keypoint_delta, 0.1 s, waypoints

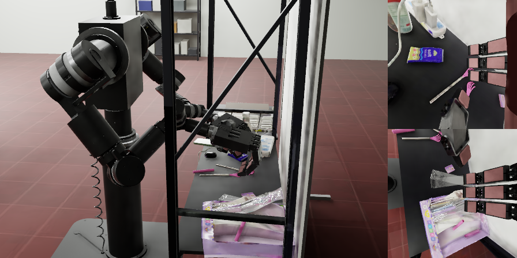R 193 706 1565, 66 40 64, 41 52 -75, 32, tips -22 93 158, -36 125 154, -39 144 129, -36 164 103. L 189 833 1957, -21 66 -72, -98 -12 18, 46, tips -21 -99 157, -27 -146 161, -35 -165 135, -34 -183 108. Camera 925, 0 34 94, 100 0 0

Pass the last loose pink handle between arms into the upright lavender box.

R500500499503502497499497504t500500500i499499499m500500500r500500500 L481502491500503505490504505t499500498i500500500m500500500r500499500
